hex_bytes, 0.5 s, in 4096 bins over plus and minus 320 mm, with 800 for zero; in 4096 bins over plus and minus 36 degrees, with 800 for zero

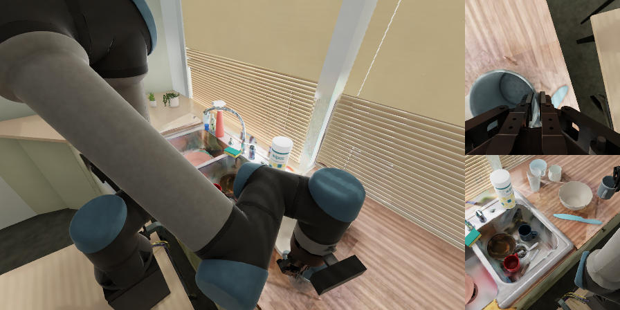R 178 485 196, 5 100 1, -94 5 -33, 8. Camera 874, 2 59 80, 100 -4 0

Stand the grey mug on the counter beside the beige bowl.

8487B1969800800800FFF
